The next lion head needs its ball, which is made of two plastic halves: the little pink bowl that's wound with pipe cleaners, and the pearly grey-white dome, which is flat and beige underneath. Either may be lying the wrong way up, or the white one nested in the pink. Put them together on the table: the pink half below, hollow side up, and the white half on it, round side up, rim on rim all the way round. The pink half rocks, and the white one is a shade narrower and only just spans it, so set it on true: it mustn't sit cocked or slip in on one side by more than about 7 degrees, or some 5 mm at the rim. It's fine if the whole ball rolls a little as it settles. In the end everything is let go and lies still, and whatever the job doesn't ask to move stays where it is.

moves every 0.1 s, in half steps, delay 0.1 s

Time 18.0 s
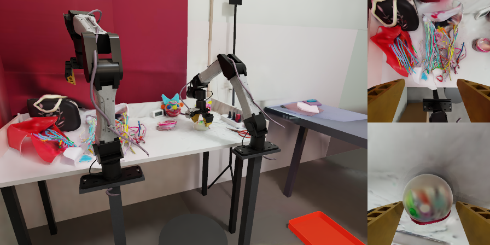C520 R530610547505599490445511583094 L404538474482589543593502536094

R490442536520502507500
R490442536522502507500
R490444536522502507500
R493448533519502506500
R497462525514502503500
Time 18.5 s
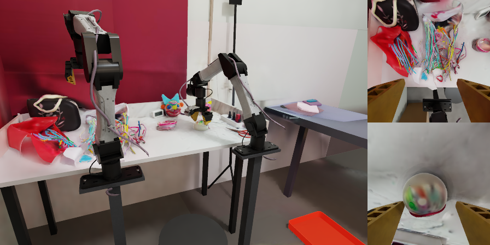C520 R528606549502600494445506583094 L404538474482589543593502536094

R503482514508502499500
R506500504
R507504502
R504504500
R502504499
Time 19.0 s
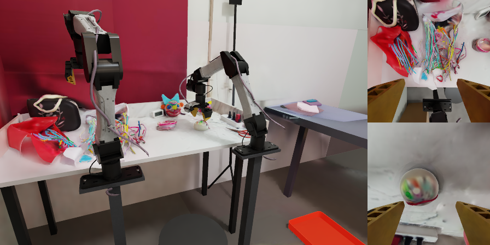C520 R528602552501600499445501583094 L404538474482589543593502536094

R501504497
R501504497
R501504497
R501504497
R501504497
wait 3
R502498495487502511500
R505494490476502522500
R502488489470502533500
R496484495471502541500
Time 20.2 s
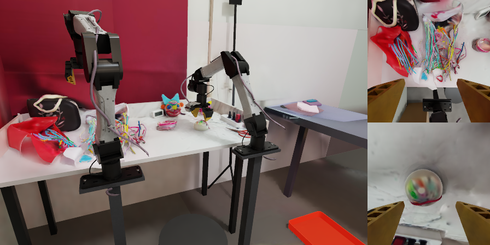C520 R530602550498600492447506585094 L404538474482589543593502536094

R489482493470500545500
R486482490472500549500
R484482491475500552500
R484484491476500554500
R487484483476502554500
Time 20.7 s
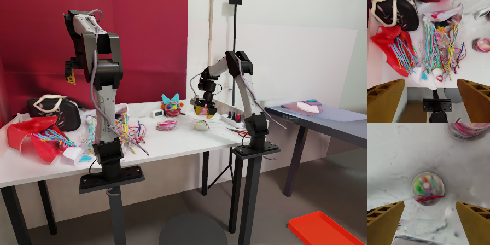C520 R531599550473593477450507587094 L404538474482589543593502536094

R490488478476502554500
R491490476476504554500
R492486478478506555500
R489488483486504542500
R487492488492500529500
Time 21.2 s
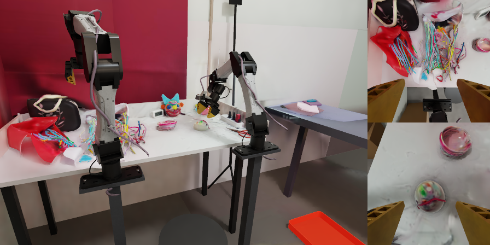C520 R532596547446578468454505589094 L404538474482589543593502536094

R486494490496498518500
R491498493499498513500
R493500494497498510500
R495502493499498509500
R497502497498498507500
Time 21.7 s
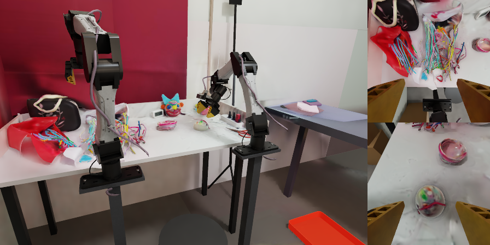C520 R530595546440573466454503588094 L404538474482589543593502536094

R499502496
hold
hold
R501504502
R503504501
